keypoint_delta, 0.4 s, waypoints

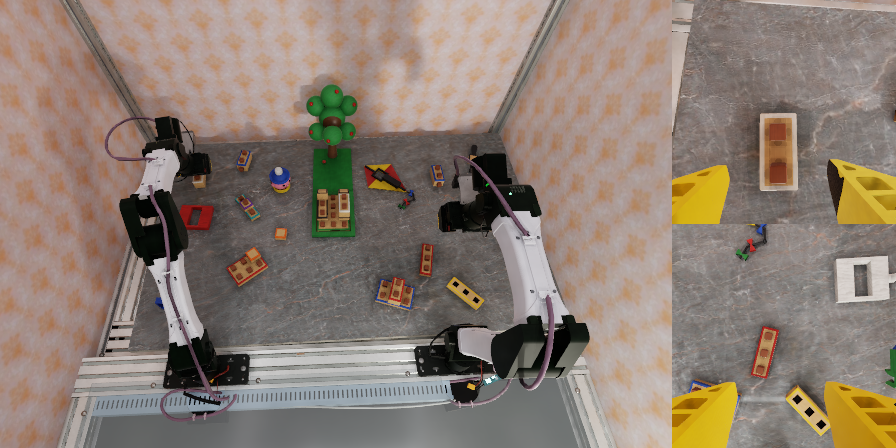R 293 739 458, -2 91 40, 100 0 5, 56. L -434 880 734, -8 86 51, 99 0 15, 61. Camera 956, 0 85 52, 100 0 0

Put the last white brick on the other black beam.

R500500500504500500496500500 L498503500505502496496502494
